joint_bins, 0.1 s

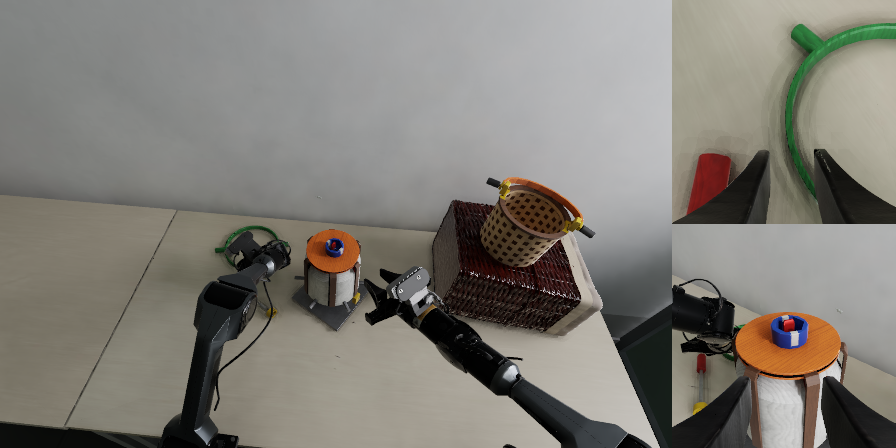R joints 38 75 -46 -17 -9 16, 316 -46 301, 74 62 -26, 64 -77 -1, 38. L joints -14 135 -93 54 55 -107, 501 332 48, 34 62 -71, 88 -48 0, 24. Camera -111 36 962, 66 2 -75, 6 -100 3

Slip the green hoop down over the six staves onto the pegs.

128 128 128 128 128 128 98 128 128 128 128 128 128 60
